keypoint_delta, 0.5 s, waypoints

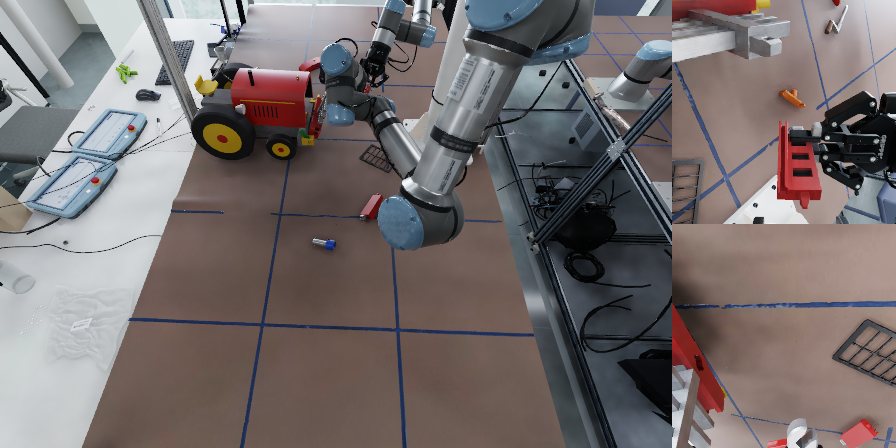R 107 792 1135, -33 71 -62, 94 25 -21, 15. L 94 699 1023, 32 71 63, 32 -71 63, 51. Camera 1009, 0 83 56, 100 0 0

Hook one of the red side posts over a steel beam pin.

R501500498514504497486496503 L502515518499496503496503498
